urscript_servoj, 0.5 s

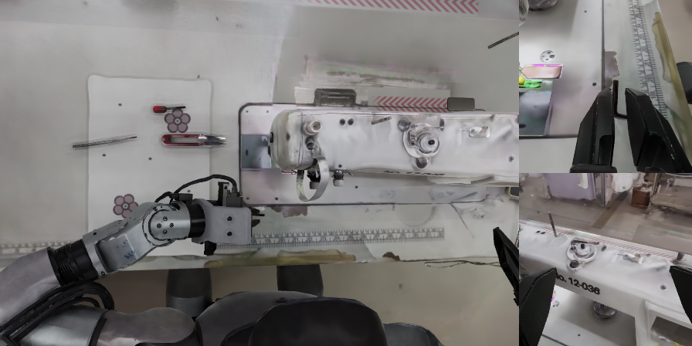R joints 26 -64 -110 -24 79 80 54, 170 -272 308, 87 40 -28, 41 -91 -3, 82. L joints -30 82 -42 -49 -49 19 -26, 143 18 72, 2 -86 -52, -100 -1 -1, 10. Camera 207 118 752, 1 -15 -99, 5 -99 15
servoj([0.4505, -1.1160, -1.9258, -0.4185, 1.3763, 1.4036, 0.9432]) # right
rq_move(0) # right
servoj([-0.5280, 1.4361, -0.7292, -0.8572, -0.8609, 0.3283, -0.4595]) # left
rq_move(224) # left

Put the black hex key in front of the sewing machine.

servoj([-0.6168, 1.2083, -0.8680, -0.8999, -0.7847, 0.5631, -0.3435]) # left
rq_move(255) # left
